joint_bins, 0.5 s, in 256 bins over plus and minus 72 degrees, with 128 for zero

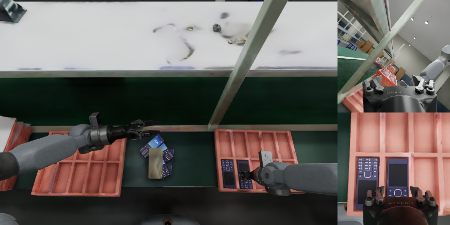R joints -120 -47 25 118 140 -2 16, 334 -366 48, 19 -1 -98, -4 -100 1, 62. L joints 152 38 -71 -89 -126 -13 66, 461 38 329, 11 -99 12, -77 -1 64, 75. Camera 155 3 1024, 47 -1 -88, -1 -100 1

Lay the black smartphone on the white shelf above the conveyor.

135 128 125 132 129 126 128 179 128 128 128 128 128 128 128 191
